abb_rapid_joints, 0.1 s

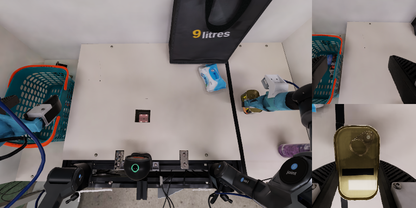R joints -38 88 -57 11 53 -42, 272 -437 216, 23 2 -97, 2 -100 -1, 53. L joints -2 42 -67 -1 68 0, 211 283 470, 78 -2 -63, -1 -100 2, 95. Camera 92 -33 827, 29 1 -96, 0 -100 -1
T_ROB_R: MoveAbsJ [-37.7,88.3,-57.0,11.1,53.0,-42.3], vmax, fine, tool0;
T_ROB_R: g_MoveTo 52.7;
T_ROB_L: MoveAbsJ [-1.8,41.8,-66.6,-0.6,68.3,0.0], vmax, fine, tool0;
T_ROB_L: g_MoveTo 94.8;

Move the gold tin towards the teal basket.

T_ROB_R: MoveAbsJ [-30.3,82.9,-50.4,9.6,50.4,-34.6], vmax, fine, tool0;
T_ROB_R: g_MoveTo 44.8;
